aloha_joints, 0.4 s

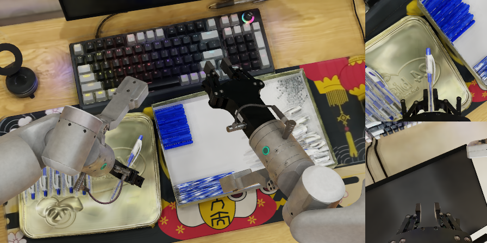R joints 100 56 -126 -131 -76 32 46, 475 -87 243, 90 34 -27, -23 91 35, 23. L joints -79 39 100 -99 -134 52 44, 383 92 36, 4 -18 -98, -51 -85 14, 8. Camera 108 18 1075, 33 -4 -94, -13 -99 0
[-1.385, 0.674, 1.747, -1.720, -2.334, 0.905, 0.776, 0.12, 1.749, 0.980, -2.207, -2.295, -1.320, 0.557, 0.798, 0.33]

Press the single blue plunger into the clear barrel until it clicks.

[-1.375, 0.671, 1.750, -1.714, -2.323, 0.903, 0.767, 0.00, 1.746, 0.982, -2.204, -2.295, -1.322, 0.555, 0.799, 0.35]
